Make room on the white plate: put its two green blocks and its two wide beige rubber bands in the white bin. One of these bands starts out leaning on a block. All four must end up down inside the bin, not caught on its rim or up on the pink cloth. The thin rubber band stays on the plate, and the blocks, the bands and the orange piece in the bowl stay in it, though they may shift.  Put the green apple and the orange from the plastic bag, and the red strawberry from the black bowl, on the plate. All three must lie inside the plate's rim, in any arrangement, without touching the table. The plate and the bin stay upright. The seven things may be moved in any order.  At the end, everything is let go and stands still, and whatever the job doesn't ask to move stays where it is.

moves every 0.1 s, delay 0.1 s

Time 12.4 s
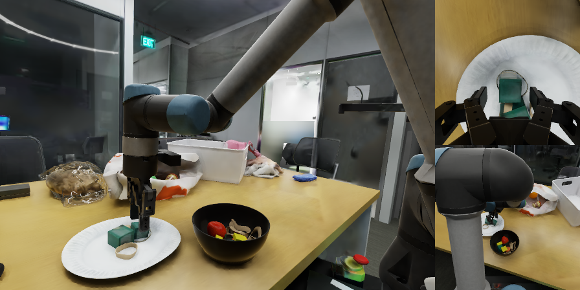C507 R457563367499600501560501420058

R501510498500500499460
R501507498500500499460
R501505498500500499460
R501504498
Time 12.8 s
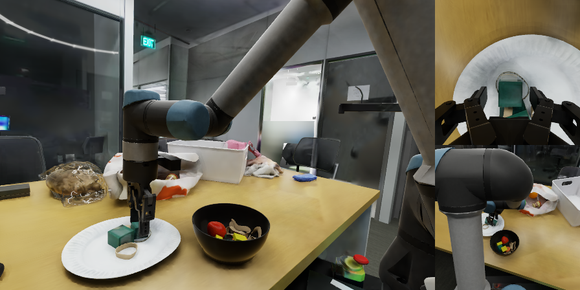C507 R457565367500600501560501420052

R501502498499500500460
R500501499499500500470
R500501499499500500470
R500501499499500500470
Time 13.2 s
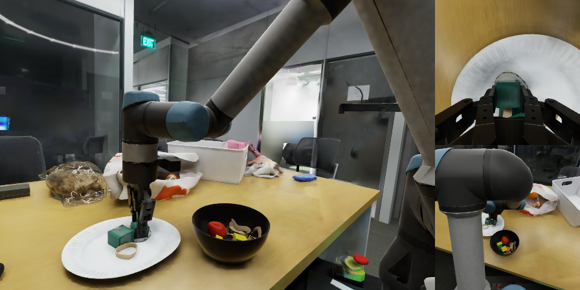C507 R458566367500600501560501420030

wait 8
R501491499
R501482499
R501460499
R500439500
R499415504
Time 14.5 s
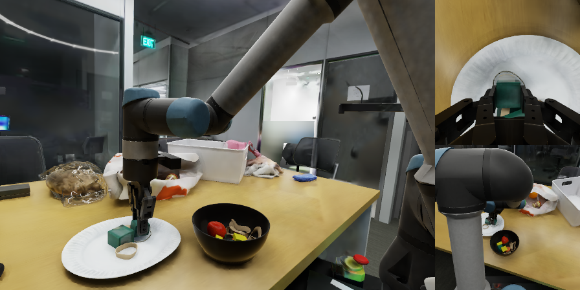C507 R458561367501600500560499420030

R500398508
R503389520
R506385531
R511394547501489501490
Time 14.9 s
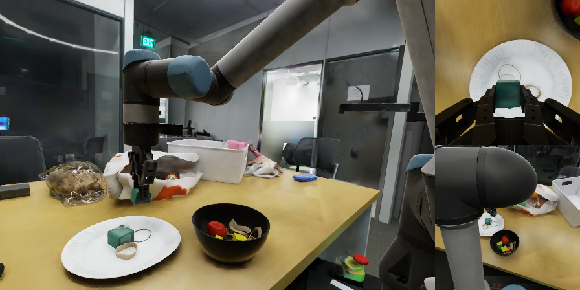C507 R458542368501600500560499420030

R515403560501479501490
R520419576501466501490
R523433589500456501490
R526451600500451501490
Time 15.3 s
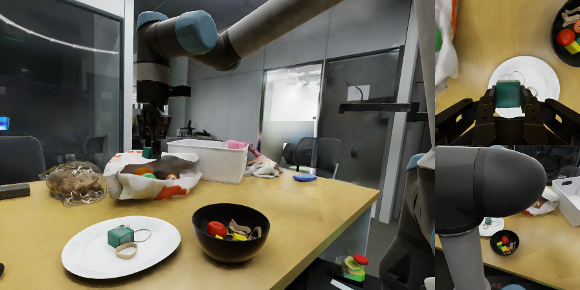C507 R462518384501600500574499433030

R528464608500448501490
R530477613500449501490
R530485616500450501490
R531491617500450500490
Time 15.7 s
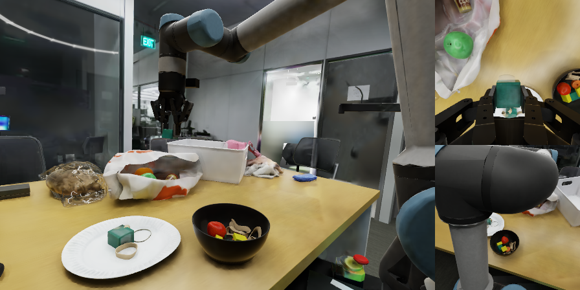C507 R467511406500600500594500465030

R531493618500451500490
R531495618500451500490
R532496619500451501490
R532496619500452501490
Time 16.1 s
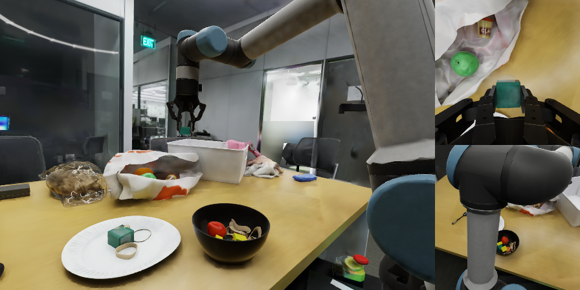C507 R475510437500600500599500511030

R532496619500452501490
R532496618501452501490
R532496618501452500490
R532497618501451500490
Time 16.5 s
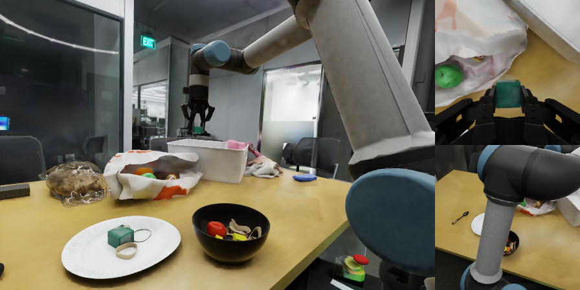C507 R481510462500600500589500545030

R532497618500451500490
R531509613500450500490
R531520608500449500490
R526546588500461500490
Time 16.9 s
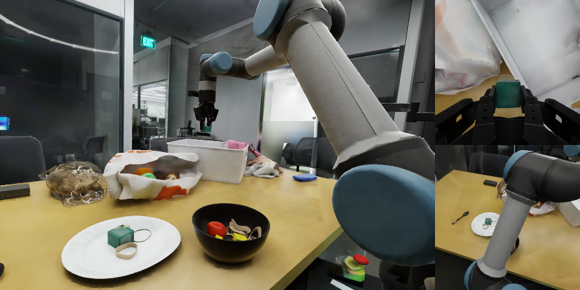C507 R488511489500600500564500577030

R522569570500473500490
R515589547500484500490
R510602529500492501490
R506606516500496501490
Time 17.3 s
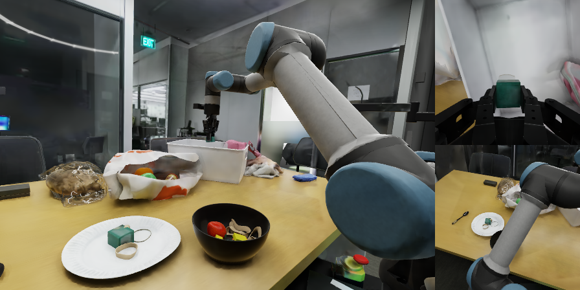C507 R493529508500600500540500592030

R505606508
R504593504
R503579502
R503560501
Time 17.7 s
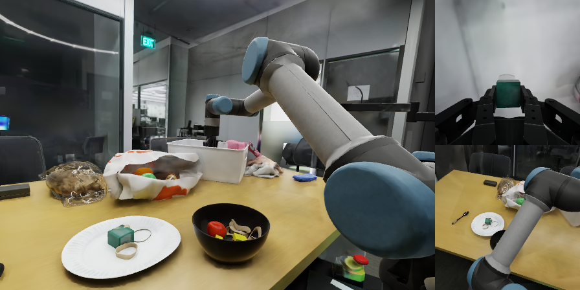C507 R493551510500600500539500592030

R503546501
R503530501500500500522
R502518501500500500522
R502509501500500500522
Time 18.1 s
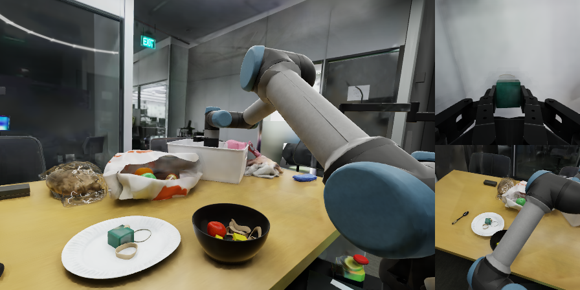C507 R493563510500600500539500592030

R502504501500500500522
R502501501500500500518
R502500501
R502499501
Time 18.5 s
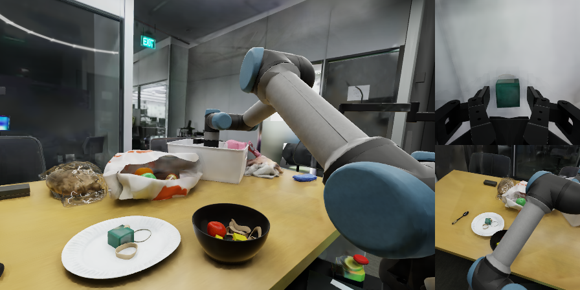C507 R493565510500600500539500592051

R502499501
hold
hold
hold
hold
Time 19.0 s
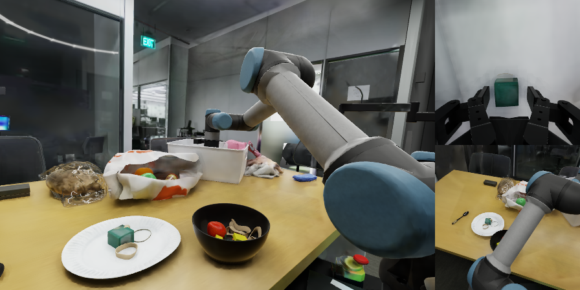C507 R494565510500600500539501592052

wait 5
R500490500
R499481500
R499459500
R499440501
R499417501
R499400501
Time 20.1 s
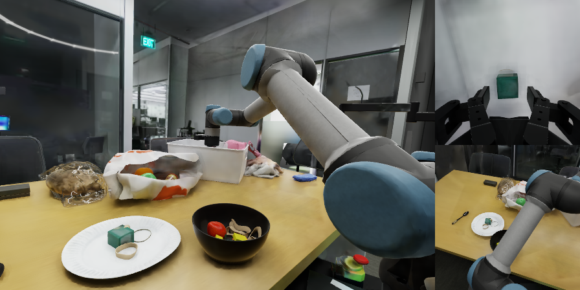C507 R494558510500600499539501592052

R497390495
R496384489
R489396467501507500519
R481409446501513500519
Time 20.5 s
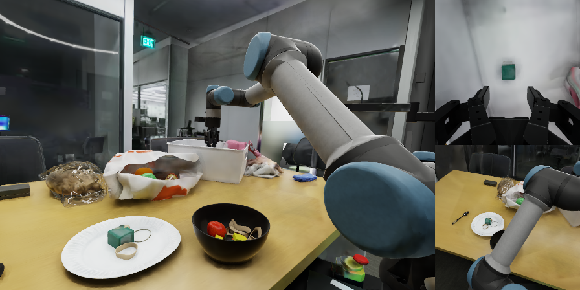C507 R494535509500600499539501592052

R474435423501518500519
R469458407501522500519
R466477396501524500506
R465489391501524500500
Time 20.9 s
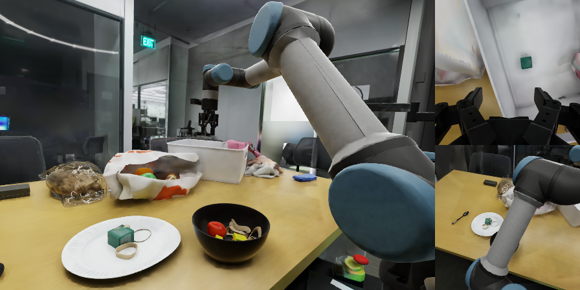C507 R489517493500600499551501586071

R465496388501525500500
R464499387501525500500
R464501386501525500500
R464501386501525501500
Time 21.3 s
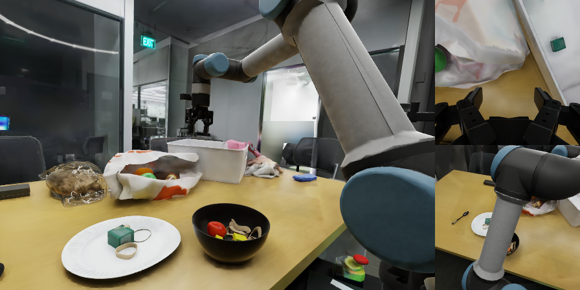C507 R479516464500600499569500572071

R465504386501525501500
R465507387501525501500
R465513388501521500500
R465518388500518500500
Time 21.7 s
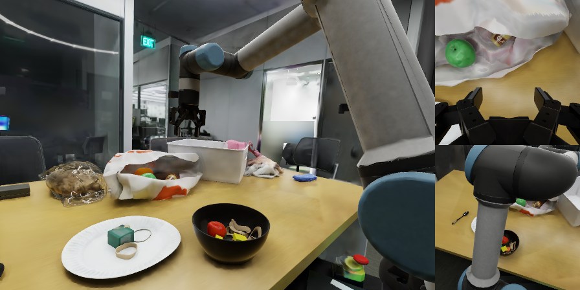C507 R472517440500600500581500558071

R465525390500512500500
R466531391500508500500
R467538393501504501500
R467542394
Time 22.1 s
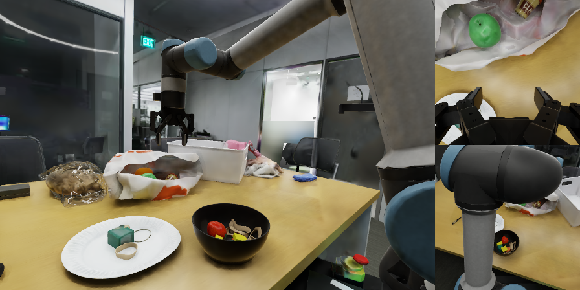C507 R463523414500600500588500548071

R467546395
R468547396
R468551398
R469555400
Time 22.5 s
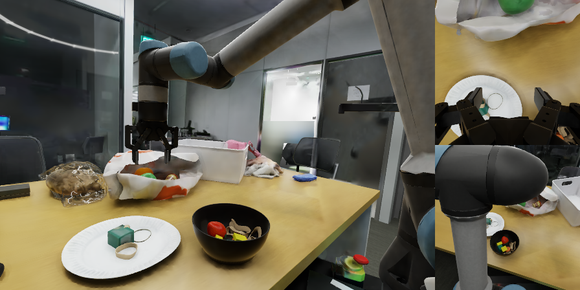C507 R455533389500600500588500547071

R474562416
R479567431
R486562453
R492555471
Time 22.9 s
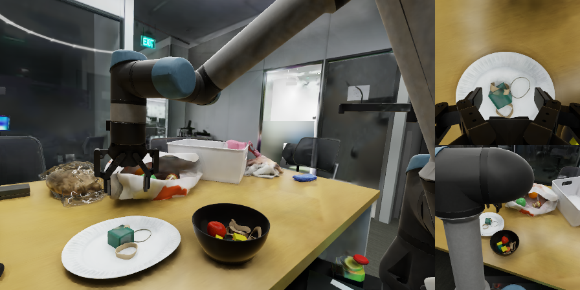C507 R449547368499600501588500547071

R496539483
R498525491
R499514495
R499508497
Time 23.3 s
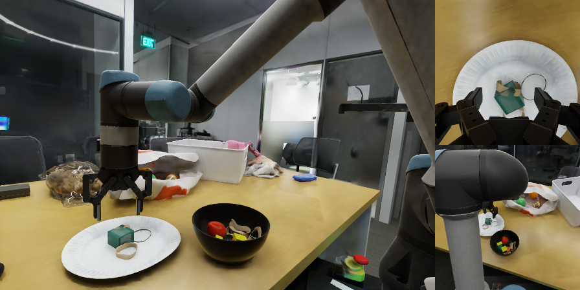C507 R447557363499600501588500547071

R500505498
R500503499
hold
hold
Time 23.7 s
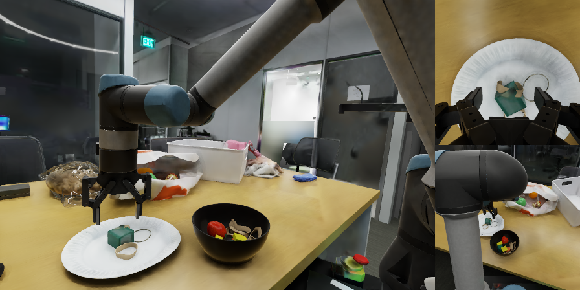C507 R447559363499600501588500547071

hold
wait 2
R500503502499502500493
R500508503499505500493
R500514503499505500493
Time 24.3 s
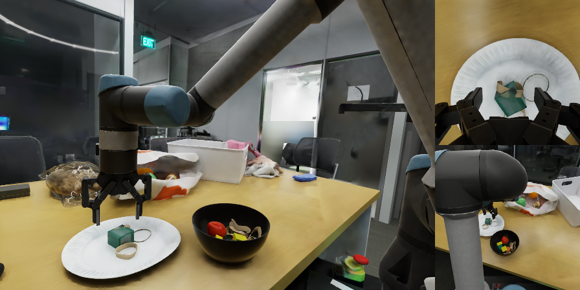C507 R447560363499600501589500546071

R500519504500504500490
R500521503
R500521503
R500516502
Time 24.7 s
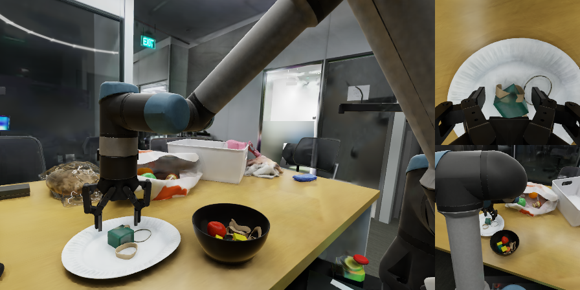C507 R447564363499600500590500544061

R501511502
R501506502500501500460
R501503502500501500460
R500502502500501500460
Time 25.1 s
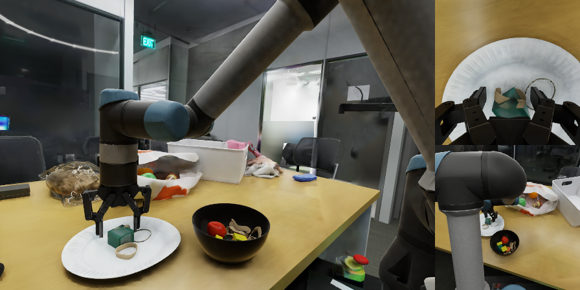C507 R447566363499600501590500543060

R500501502
R500501502500500500460
R500500501500500500460
R500500501500500500460
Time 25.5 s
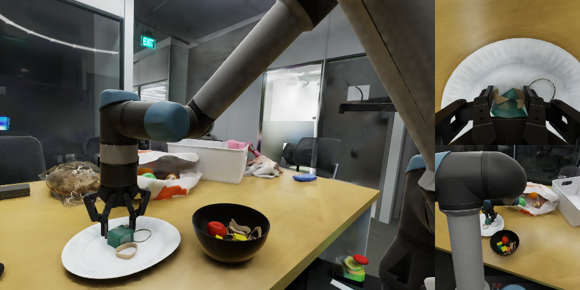C507 R447566363499600501590500543041

R500500501500500499460
hold
hold
hold
hold
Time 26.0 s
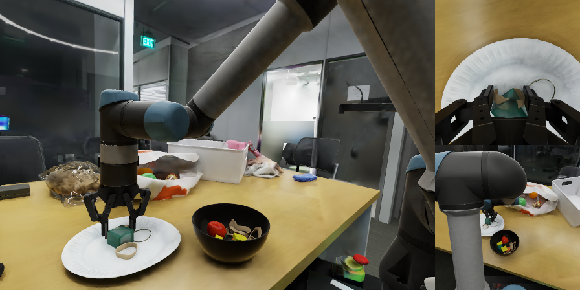C507 R447566364500600501590500543040

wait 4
R497499507
R493498514
R492488518
R491478519
R493454515
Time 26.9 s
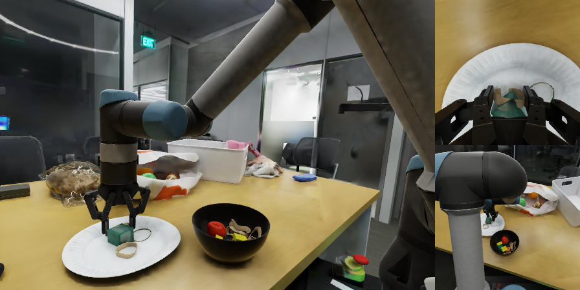C507 R446566366500600500590500543040

R495432510
R496408506
R498392504
R503384512
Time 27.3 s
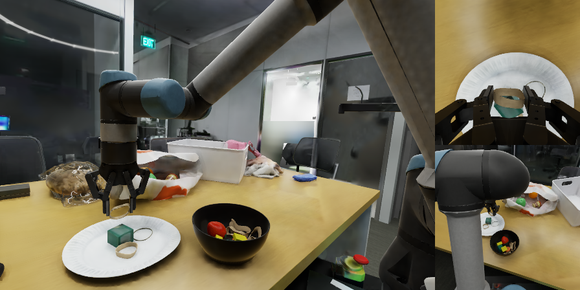C507 R445553369501600500590499543040

R508381522
R517392543500496501490
R526404562500493501490
R534424580500488501490
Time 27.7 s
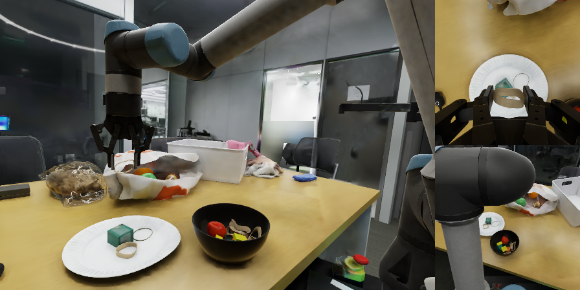C507 R447527374501600500590499543040

R539441593500484502490
R543459601500482502490
R545472606500482502490
R546482609501482501490
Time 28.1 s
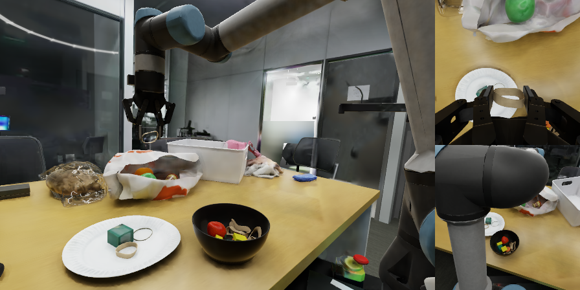C507 R457512398501600500583500555040

R547488611501483501490
R547492612501483501490
R548494612500483500490
R548495613500483500490
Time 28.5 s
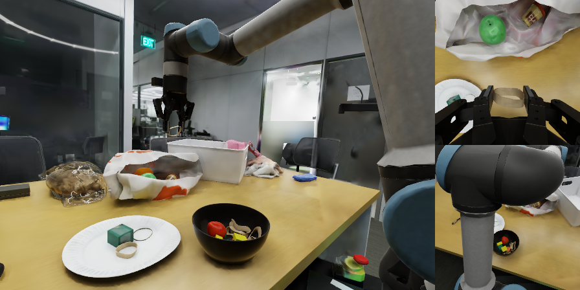C507 R467510422500600500576500565040

R548496613500483500490
R548497613500483500490
R548497613500483501490
R548497612500483501490
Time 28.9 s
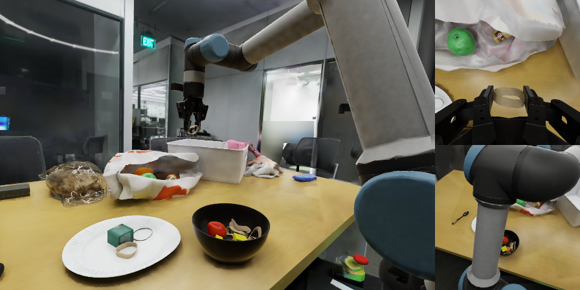C507 R480510452500600500565500576040

R548497612500483501490
R548497612501483500490
R548498613501483500490
R546508610501482500490
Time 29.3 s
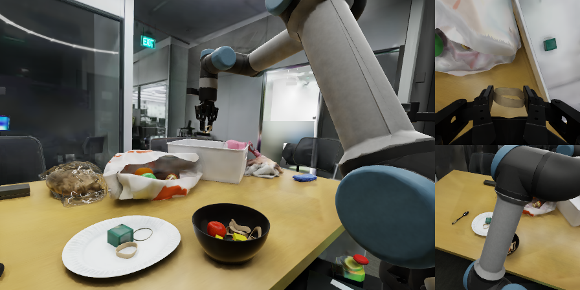C507 R490510476500600500555500584040

R545519608500482500490
R538545589500486500490
R531568572500490500490
R521590548500494500490
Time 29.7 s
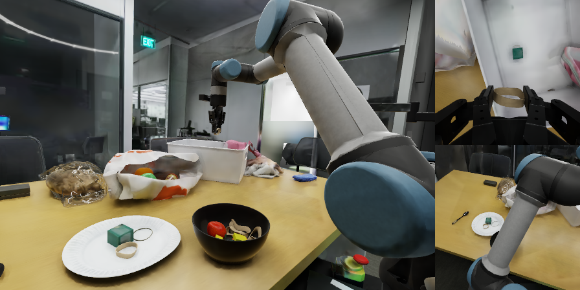C507 R500515501500600500543500590040

R512604529500497501490
R506609515
R502610507
R501597502
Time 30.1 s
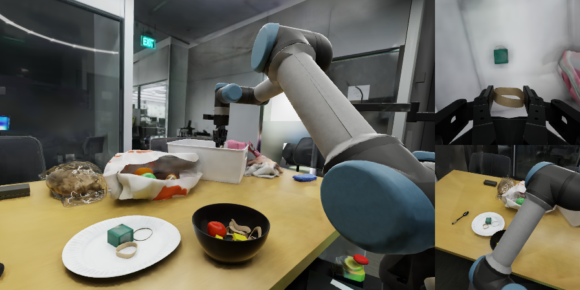C507 R504538510500600500540500592040

R500583500
R500564499
R499549499
R499532499500499500522
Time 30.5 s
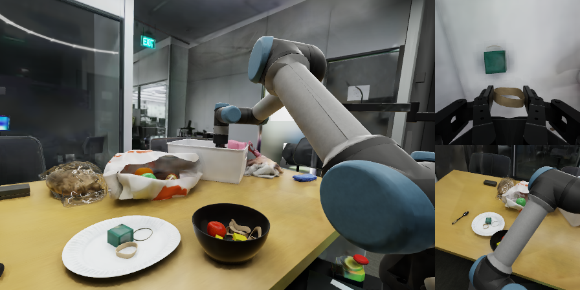C507 R505559511500600500540501592040

R499519499500499500522
R499510499500500500522
R499505499500500500522
R499502499501500500520
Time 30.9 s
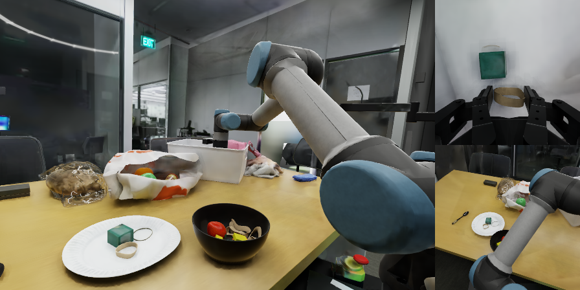C507 R505565511500600500539501592058

hold
hold
hold
R498498500
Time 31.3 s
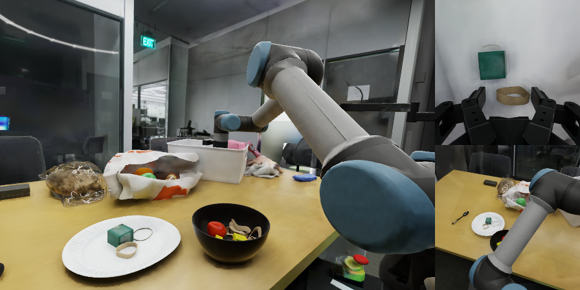C507 R505566510500600500539500592062

R498497500
R499496500
R499497501
R500497501
R500498501
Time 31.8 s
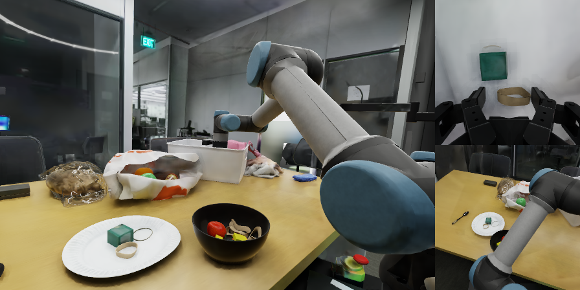C507 R504566510500600500539500592062

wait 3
R500490501
R500480500
R500458500
R500439500
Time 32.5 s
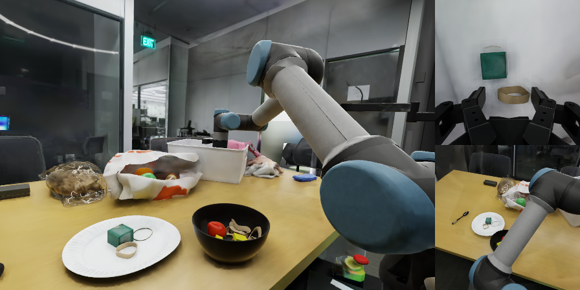C507 R504563510500600500539500592062

R500418500
R500401500
R498392493
R496387486
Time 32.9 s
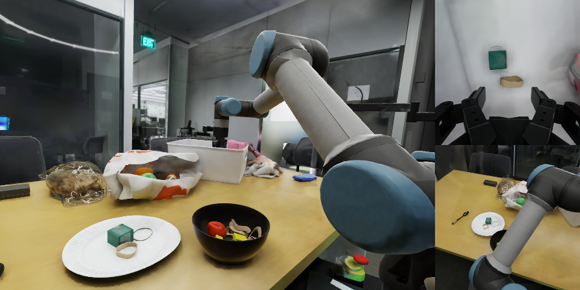C507 R504543511500600500539500592062

R487401462500501500500
R479416440500502500500
R472443418500503500500
R466466403499503500500
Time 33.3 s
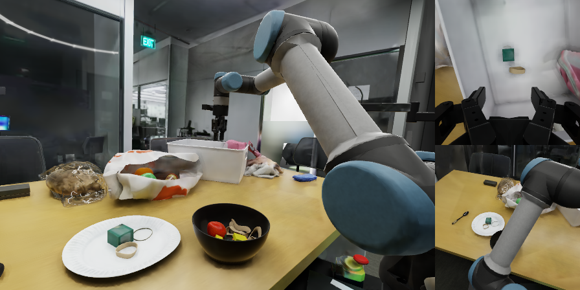C507 R501519501499600501540500592062

R464484393499504500500
R462496388499504500500
R461502385500504500500
R461505384500504500500
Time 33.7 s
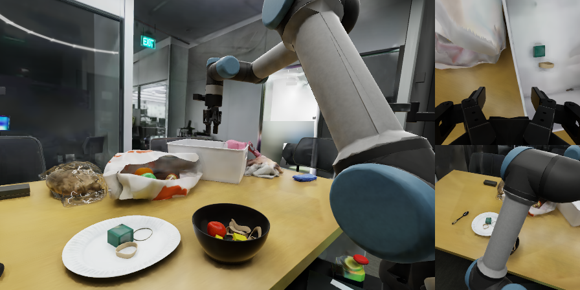C507 R493514479500600500543500590062

R461506384500504500500
R461506384500504500500
R462508384500504500500
R462510384500504500500
